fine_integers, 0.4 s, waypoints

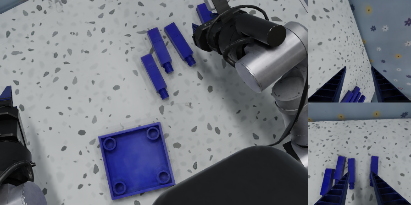R 414 -242 165, 67 5 -74, 4 -100 -3, 48. L 436 214 216, 80 -12 -59, 53 -32 79, 56. Camera 176 13 1012, 14 -8 -99, -47 -88 0
41449,-24245,16529,-28911,-388,-11085,4778,43576,21399,21630,19600,13084,8848,5633

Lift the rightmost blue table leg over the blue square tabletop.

40250,-26483,12960,-29957,698,-9198,4744,43558,21430,21512,12173,18823,4571,5568
